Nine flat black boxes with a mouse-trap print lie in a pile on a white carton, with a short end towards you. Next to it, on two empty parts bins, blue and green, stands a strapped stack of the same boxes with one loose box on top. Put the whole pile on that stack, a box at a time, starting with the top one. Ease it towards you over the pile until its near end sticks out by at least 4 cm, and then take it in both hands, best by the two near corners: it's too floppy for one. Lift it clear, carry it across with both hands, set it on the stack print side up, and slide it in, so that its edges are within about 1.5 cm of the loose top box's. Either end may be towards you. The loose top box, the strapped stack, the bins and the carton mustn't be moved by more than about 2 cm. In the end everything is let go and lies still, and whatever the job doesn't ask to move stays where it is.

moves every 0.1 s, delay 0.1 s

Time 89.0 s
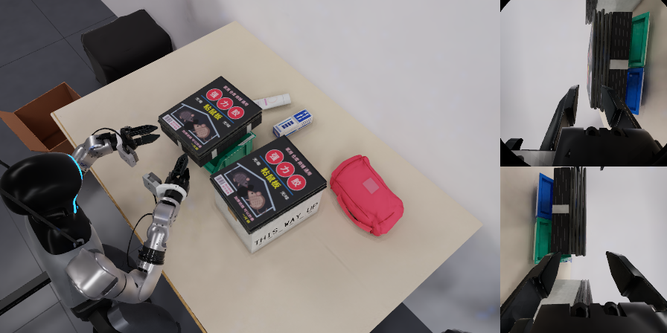C556 R456751419520509598507401508071e431768336 L435748442596499528501600499032e364766399

R512498477497503505505 L515500470500506501500
R514497478497503505500 L516500471500505501500
R517499475496503506500 L520500468500506502500
R522498470495504507500 L525498461500508501500
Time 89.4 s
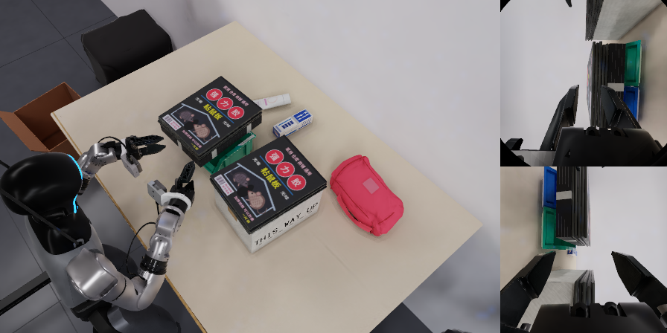C556 R461750411522515596513402513081e432768332 L440747432598500522500600498032e367768396

R515498479497503505500 L518498471501506501500
R516498479497504505500 L518499471501506500500
R519500476495504506500 L521499468501506500500
R524499470494505507500 L527497461500508500500
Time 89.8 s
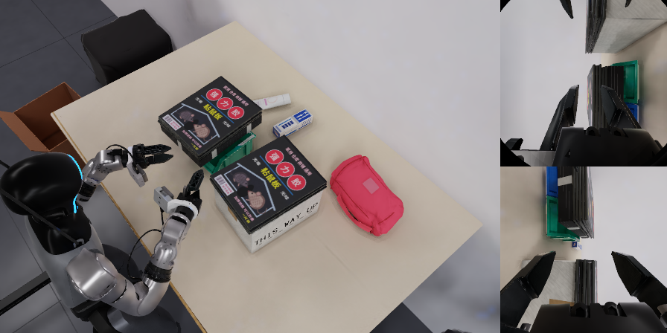C556 R467750403524522595520404517081e435767328 L447746423599500516500600499032e371769393

R517499479496503505500 L519498471501506501500
R517497479497503505500 L519498470501506501500
R520497477496503505500 L522498467501507500500
R525497471495505506500 L527496460500508499500
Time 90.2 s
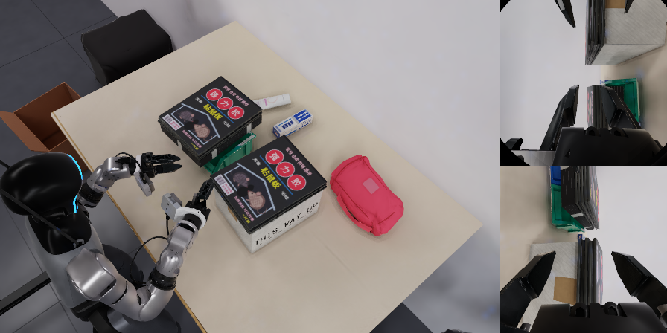C556 R472750397525528593527406521081e437766325 L452746415599501512499600499032e376770390

R519499479497504505500 L520498470500506500500
R521501482497504505500 L521500474500506501500e513499498
R523502484496503505500 L523499475500506501500e515498501
R518501487497503503500e510492492 L518499479500505500500e510498503
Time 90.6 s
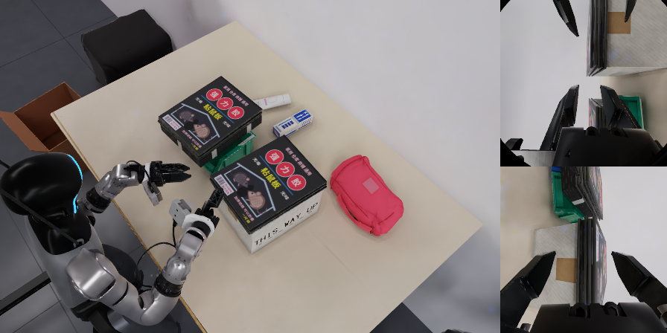C556 R479750389526535590534410525081e441763322 L461744406600500505500600500032e382770388

R516501489498503503500 L516500481500505500500
R511501492499502501500e505495495 L510499486500504500500e505499502
R514501490498503502500 L512498484499504499500
R514500490498503501500 L512498484500504499500
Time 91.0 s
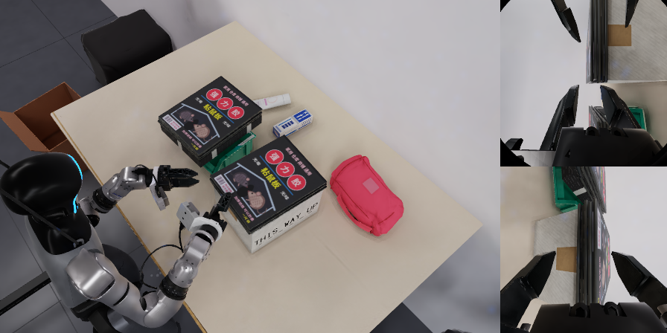C556 R483751387526539589538412527081e444761320 L466744402600501501499600499032e385770389

R515500491498503502500 L513498484500504499500
R511500493e504496497 L509498488500503500500e506499502
R510500494 L508498489
R511500493499502500500 L508498489500503499500
